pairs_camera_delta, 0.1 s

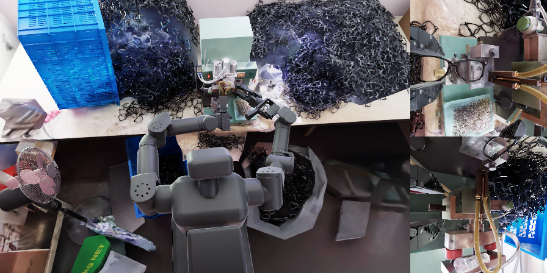R 197 -291 1327, -68 -60 43, -7 -53 -85, 45. L 102 -126 1363, 2 -19 98, 100 -2 -3, 46. Camera 1348, -1 -47 -88

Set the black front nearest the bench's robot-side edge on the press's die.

R: position x=+0 y=+0 z=+0 grip=+1 | L: position x=-1 y=-1 z=+5 rotation rx=+0.0 ry=-0.1 rz=+0.1 grip=-10
